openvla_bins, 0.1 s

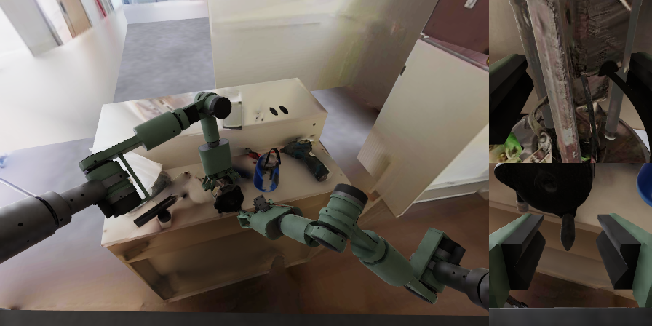R 19 142 694, -37 5 93, 85 -38 36, 37. L -74 103 833, 12 83 54, 88 -34 33, 58. Base. Head 0 48. Camera 709, 0 -67 -74

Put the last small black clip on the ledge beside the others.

128 133 134 127 129 127 129 128 128 128 128 128 128 55 128 128 128 128 128
